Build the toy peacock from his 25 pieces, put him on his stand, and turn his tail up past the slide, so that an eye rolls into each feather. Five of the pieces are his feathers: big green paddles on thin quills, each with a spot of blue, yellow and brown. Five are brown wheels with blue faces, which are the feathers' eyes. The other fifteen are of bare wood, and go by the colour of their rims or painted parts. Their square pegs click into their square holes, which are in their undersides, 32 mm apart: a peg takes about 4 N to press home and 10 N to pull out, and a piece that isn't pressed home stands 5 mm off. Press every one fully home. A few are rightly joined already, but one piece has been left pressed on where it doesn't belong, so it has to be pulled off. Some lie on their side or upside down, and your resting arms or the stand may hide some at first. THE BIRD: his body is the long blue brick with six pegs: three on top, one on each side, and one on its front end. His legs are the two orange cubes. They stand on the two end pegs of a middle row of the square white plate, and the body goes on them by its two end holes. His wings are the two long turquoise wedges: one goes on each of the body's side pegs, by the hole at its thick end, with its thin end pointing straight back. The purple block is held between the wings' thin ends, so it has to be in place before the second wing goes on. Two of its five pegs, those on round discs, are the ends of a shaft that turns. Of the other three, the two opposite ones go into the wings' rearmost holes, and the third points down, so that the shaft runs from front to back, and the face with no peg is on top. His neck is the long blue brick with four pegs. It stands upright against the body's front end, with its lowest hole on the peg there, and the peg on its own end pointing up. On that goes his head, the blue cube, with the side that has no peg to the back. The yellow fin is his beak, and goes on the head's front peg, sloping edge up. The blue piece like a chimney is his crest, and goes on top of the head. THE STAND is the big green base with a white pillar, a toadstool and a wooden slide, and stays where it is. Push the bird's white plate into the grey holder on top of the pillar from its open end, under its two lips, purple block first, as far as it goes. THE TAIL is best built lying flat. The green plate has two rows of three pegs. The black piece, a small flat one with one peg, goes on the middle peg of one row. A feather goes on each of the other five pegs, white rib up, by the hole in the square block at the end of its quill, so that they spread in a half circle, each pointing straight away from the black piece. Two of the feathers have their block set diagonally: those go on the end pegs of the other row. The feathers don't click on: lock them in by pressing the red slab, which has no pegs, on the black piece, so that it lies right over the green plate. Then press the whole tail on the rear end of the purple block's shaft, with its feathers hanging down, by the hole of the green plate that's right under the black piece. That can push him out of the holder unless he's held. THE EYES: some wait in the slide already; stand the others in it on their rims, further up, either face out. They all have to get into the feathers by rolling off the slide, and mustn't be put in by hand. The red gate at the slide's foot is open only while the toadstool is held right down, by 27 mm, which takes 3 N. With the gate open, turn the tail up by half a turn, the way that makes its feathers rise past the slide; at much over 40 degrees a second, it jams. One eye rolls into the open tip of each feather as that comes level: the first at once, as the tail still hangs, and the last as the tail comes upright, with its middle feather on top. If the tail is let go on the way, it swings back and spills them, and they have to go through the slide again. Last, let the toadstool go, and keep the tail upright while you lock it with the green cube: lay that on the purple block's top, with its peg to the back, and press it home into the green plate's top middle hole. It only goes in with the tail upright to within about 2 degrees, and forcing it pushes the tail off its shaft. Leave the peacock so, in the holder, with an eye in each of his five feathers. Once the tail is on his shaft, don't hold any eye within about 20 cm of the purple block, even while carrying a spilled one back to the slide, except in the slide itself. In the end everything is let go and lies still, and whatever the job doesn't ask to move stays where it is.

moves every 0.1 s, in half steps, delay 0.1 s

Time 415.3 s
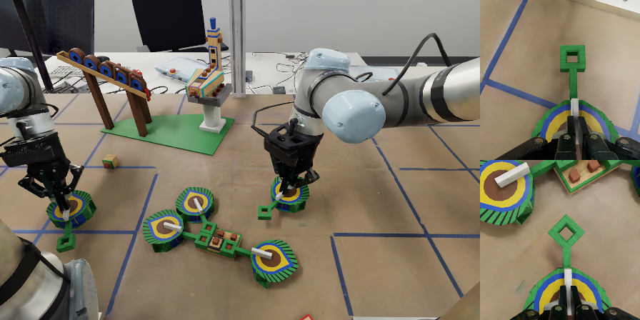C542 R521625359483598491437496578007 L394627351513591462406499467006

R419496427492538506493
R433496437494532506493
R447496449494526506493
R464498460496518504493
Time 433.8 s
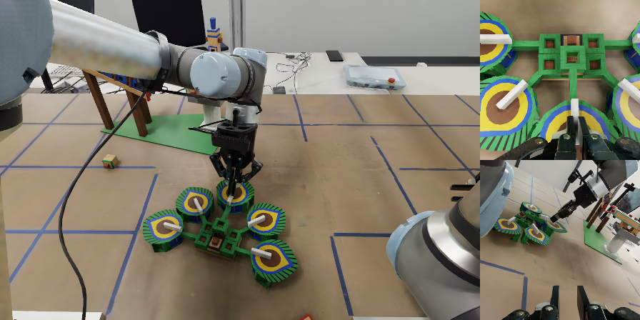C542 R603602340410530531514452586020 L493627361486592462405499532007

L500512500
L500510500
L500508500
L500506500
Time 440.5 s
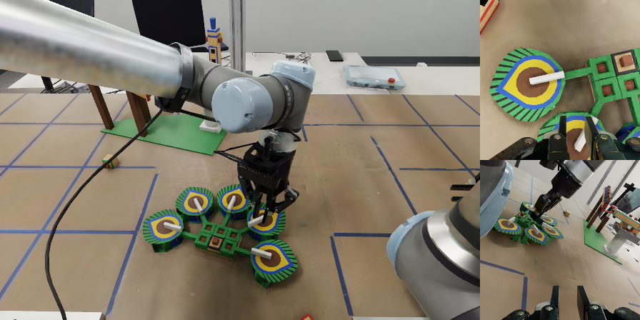C542 R603602340410530531514452586020 L512624336486597479417499556020

L535490420508520492500
L518496456504512496500
L508498478502506498500
L504500488
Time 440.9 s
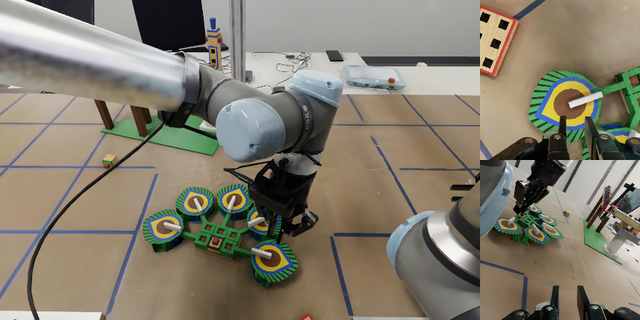C542 R603602340410530531514452586020 L516623326487598484422500562020

L502500494
hold
hold
hold
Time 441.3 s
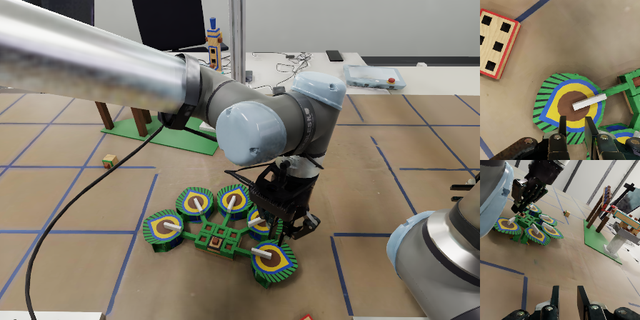C542 R603602340410530531514452586020 L516623326487598484422500563020

L510508488502504498500
L533528452506514494500
L565554399514530488500
L590578345518544482500
L600592305522554478500
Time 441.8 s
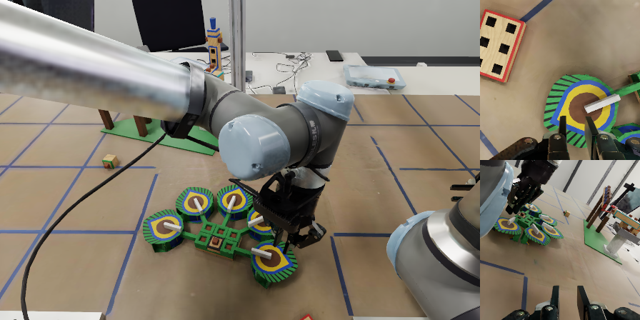C542 R603602340410530531514452586020 L523628315491599490429500571020

L592588295522554476500
L570572321518546478500
L543550374512532484500
L523530422506520490500
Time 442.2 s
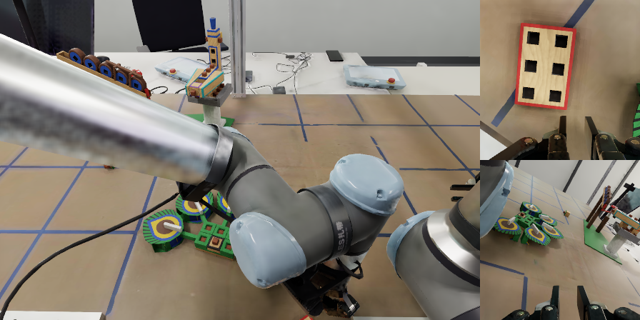C542 R603602340410530531514452586020 L532636295498600499443500582020

L510518460502510496500
L504510482
L502506492
L500504496
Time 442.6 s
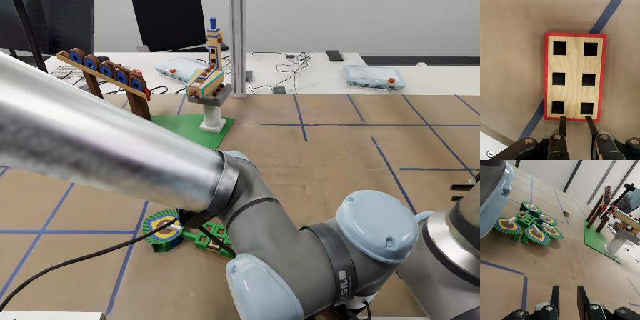C542 R603602340410530531514452586020 L533638291500600500447500585020

hold
hold
hold
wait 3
L500500502500500500540
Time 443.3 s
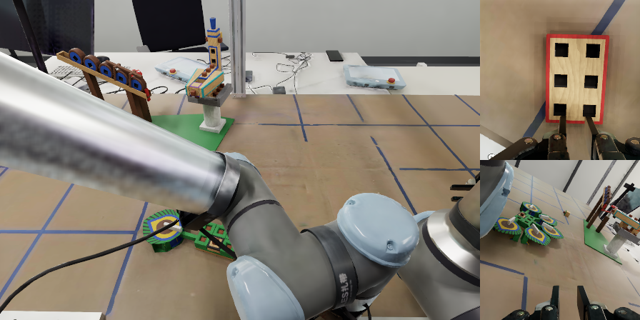C542 R603602340410530531514452586020 L533638290500600500447500585020

L502500502500500500540
L502500502500500500540
L502500500500500500540
L500500500500500500540
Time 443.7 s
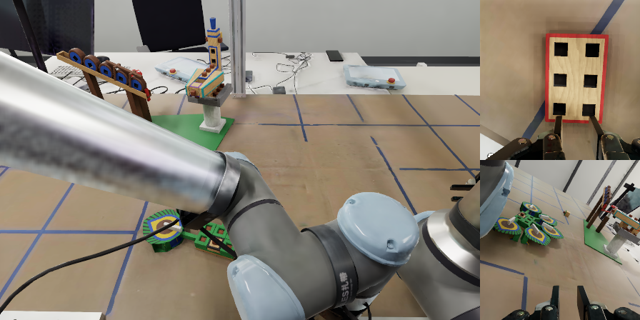C542 R603602340410530531514452586020 L533638290500600500447500585044

L500500500500500500540
L500500500500500500525
L500500500500500500524
L500500500500500500520
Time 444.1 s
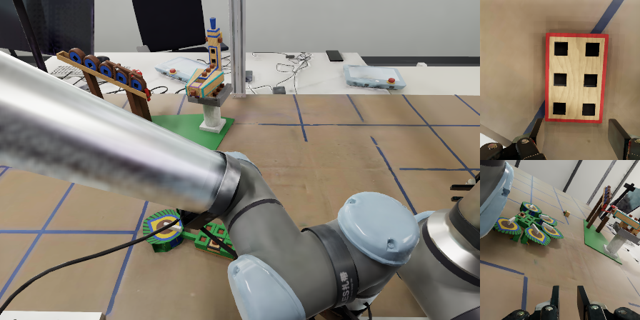C542 R603602340410530531514452586020 L533638290500600500447500585075

L500500500500500500509
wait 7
L494506496502502498500
L488514492502506498500
L486524490502506498500
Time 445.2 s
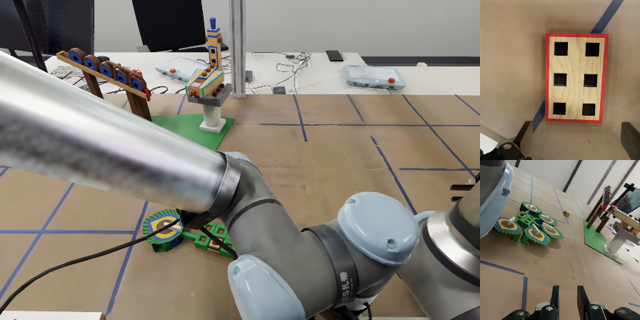C542 R603602340410530531514452586020 L533639290500600500448500585084

L486530490502508498500
L490532492
L494536494
L496530496
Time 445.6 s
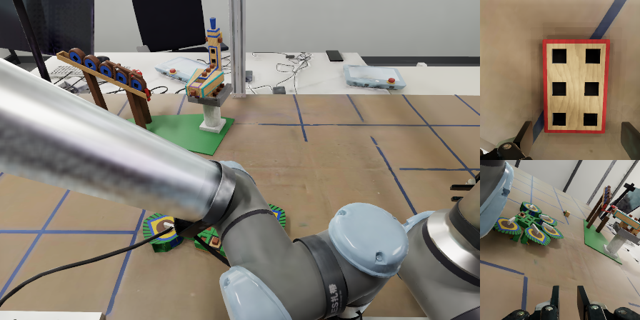C542 R603602340410530531514452586020 L532643289501600500450500587084

L498526498
L498524498
L500520498
L500518500
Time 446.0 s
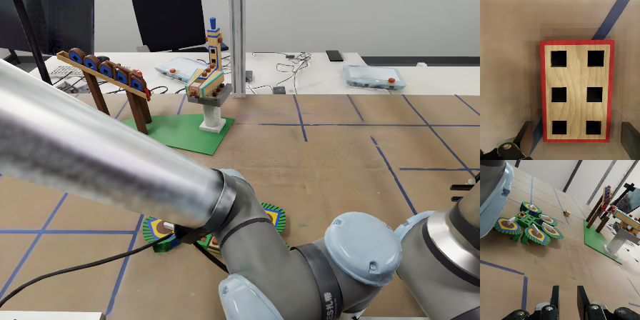C542 R603602340410530531514452586020 L531645289501600500450500587084

L500512500500500500460
L498508500500500500460
L498504500500500500460
hold
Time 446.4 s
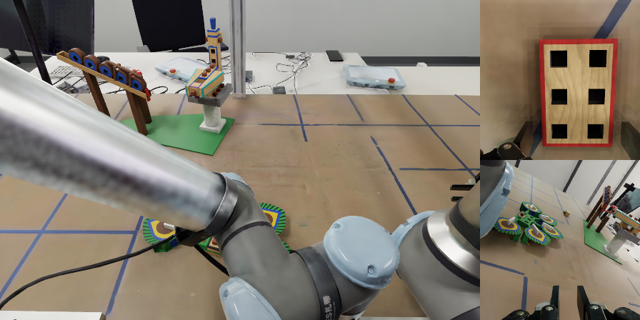C542 R603602340410530531514452586020 L531646289501600500450500587076

L498502500500500500460
L500502500500500500460
L500502500500500500460
L500502500500500500460
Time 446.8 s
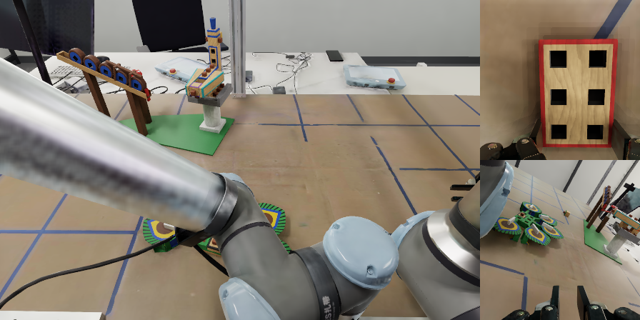C542 R603602340410530531514452586020 L531647289501600501450500587064

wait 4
L498492498
L498482498
L498474498
L500464500
L502460500
L502458500
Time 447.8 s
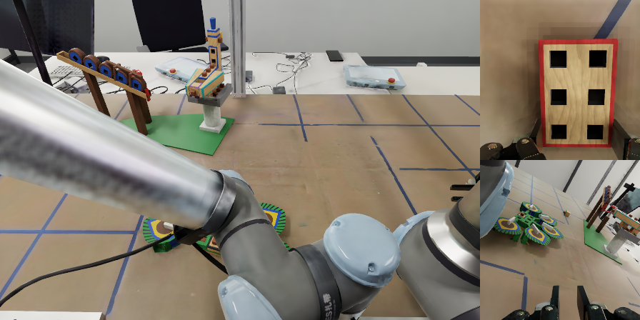C542 R603602340410530531514452586020 L531644289501600500450500587064

L502466500
L502476500
L502484500
L502490500
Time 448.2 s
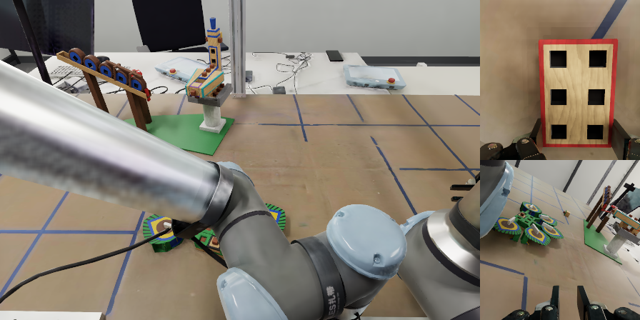C542 R603602340410530531514452586020 L531641289501600500450500587064

L502492500
L502494500
L502496500
hold
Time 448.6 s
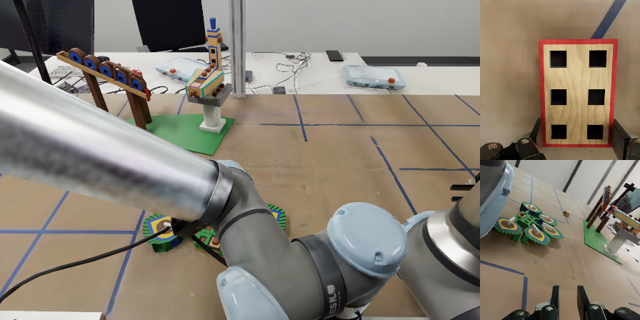C542 R603602340410530531514452586020 L531640289501600500450500587064

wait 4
L504498504
L514492516496504494490
L530480536492508486490
L547466559488514474490
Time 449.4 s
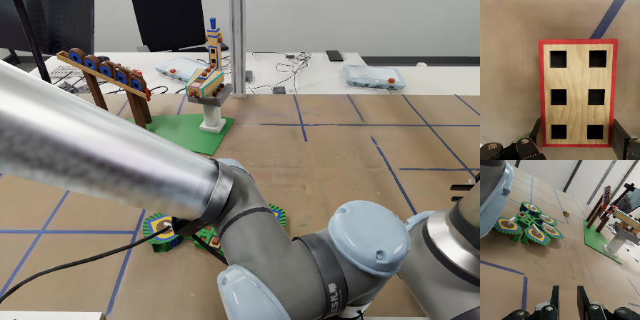C542 R603602340410530531514452586020 L532639290502600500451501587064

L565446587486520462490
L579426617485526450490
L586404645489532440490
L588382671497538432490
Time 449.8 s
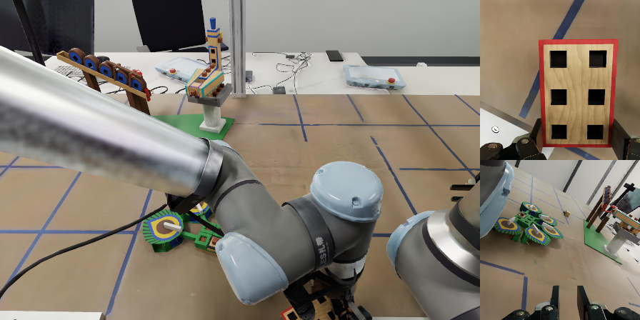C542 R603602340410530531514452586020 L542631303521597491462516591064

L580360695507542424490
L558386657509532440490
L546372669517534438490
L532360678525534436490
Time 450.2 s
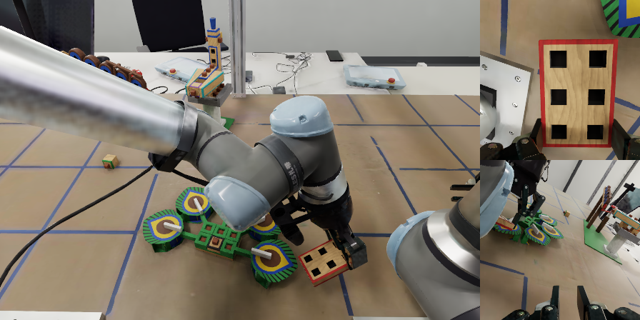C542 R603602340410530531514452586020 L549618321543589489480522595064

L518340696535538432490
L510370656529530446490
L496364658537530446490
L482364654541528448490
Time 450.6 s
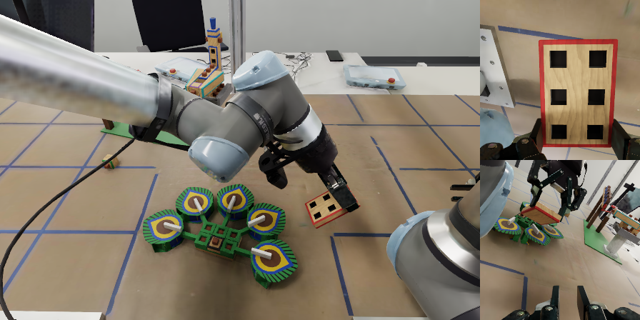C542 R603602340410530531514452586020 L552601342563577491498513599064

L472360654547526447490
L464364644547524451490
L463382622544520460490
L469410590534514470490
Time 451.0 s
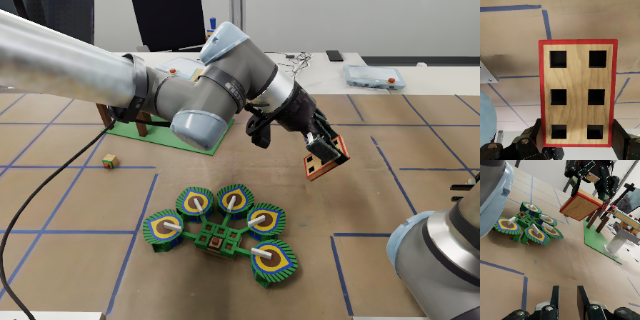C542 R603602340410530531514452586020 L549585359578563496509494599064

L477440558524510480490
L486464534514506488490
L492482518508502494490
L496490510
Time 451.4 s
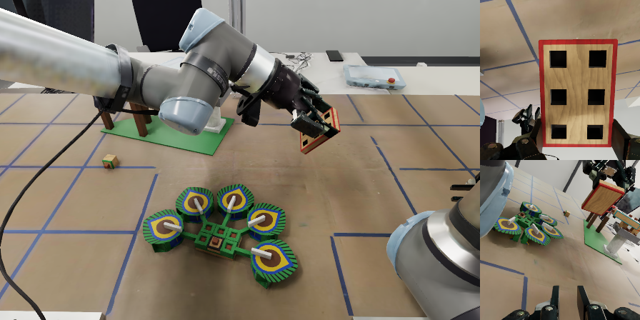C542 R603602340410530531514452586020 L547578366582557499512484598064

L498496506
L498498504
hold
hold
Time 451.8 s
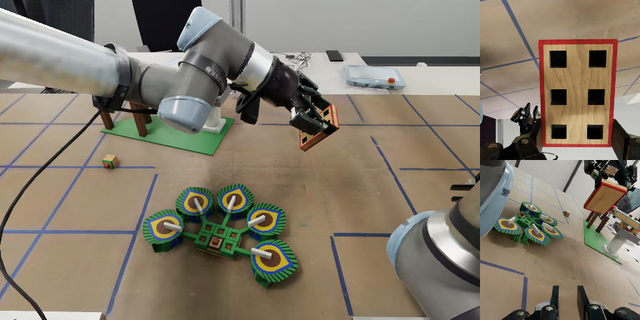C542 R603602340410530531514452586020 L546578367583556499512483598064

R492496506502498504500
R468484518504492516500
R434468539508482532500
R397448559511474550500
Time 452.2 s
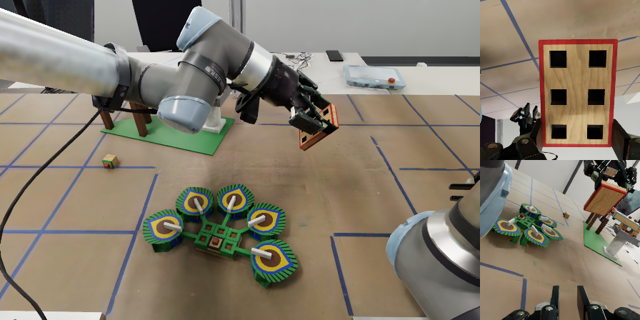C542 R601601341408527530514451586020 L546578367583556500512483598064

R361432578509466566500
R335422590505462580500
R315420598495462586500
R303426602483462588500
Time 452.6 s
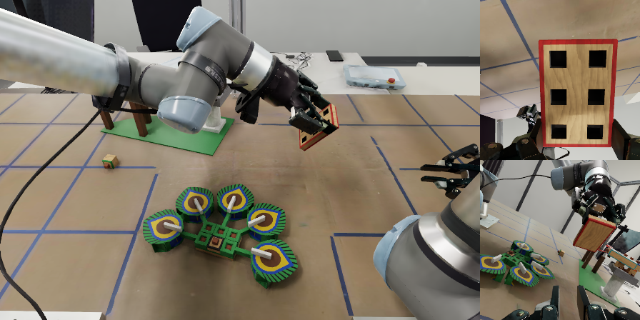C542 R581591352401494514516453587020 L546578367583556500512483598064

R299440602473466582500
R301460596463468572500
R313480584459472560500
R337496568460476544500
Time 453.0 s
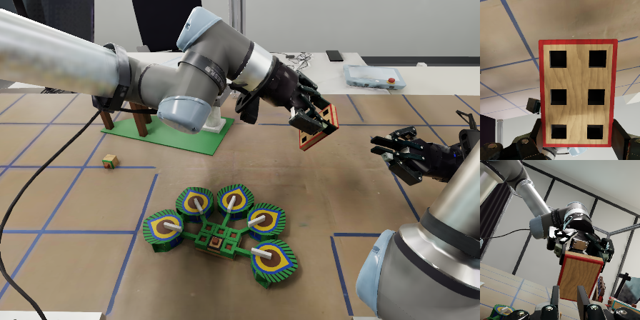C542 R560585362406466504516467593020 L546578367583556500512483598064

R373504549468482530500
R414506531478488518500
R450506519486494510500
R474504510492496504500
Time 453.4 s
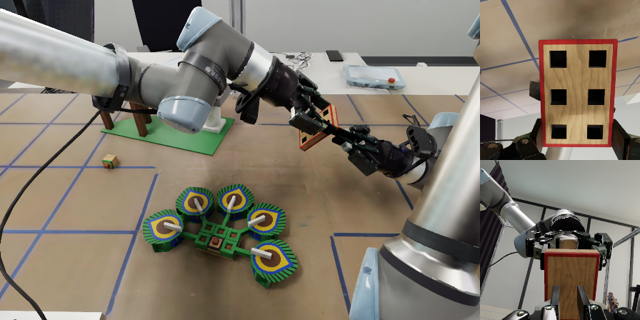C542 R546585368411455503512481597020 L546578367583556500512483598064

R488502504
R494502502
hold
hold
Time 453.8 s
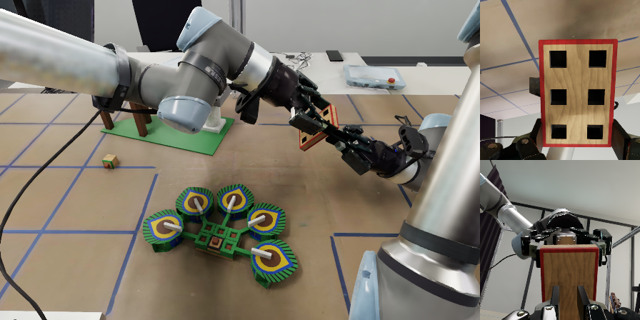C542 R544586369411455503512483598020 L546578367583556500512483598064

hold
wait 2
R502500500500500500540
R502500500500502500540
R502500500500502500540
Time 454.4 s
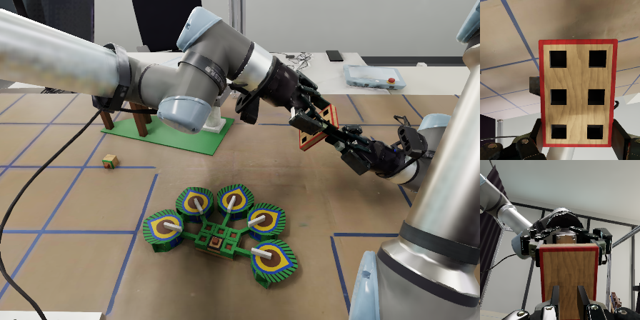C542 R544586369411455503512483598020 L546578367583556500512483598064

R500500500500502500540
R500500500500500500540
R500498500502500500537
R500498500502500500525
